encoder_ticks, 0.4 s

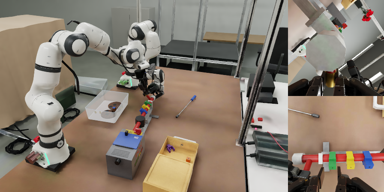R joints 68 19 -3 -104 -14 129 69, 317 47 230, 25 2 -97, 7 -100 0, 32. L joints -47 31 21 -149 -116 74 35, 291 120 173, -6 -99 13, 76 4 65, 21. Camera 767 -1175 890, -31 83 -47, 94 35 0
2818,2264,2010,861,1887,3516,2832,32,1508,2401,2285,349,723,2896,2447,21

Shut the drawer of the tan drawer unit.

2805,2269,2009,868,1904,3513,2814,0,1506,2408,2286,352,726,2894,2491,34
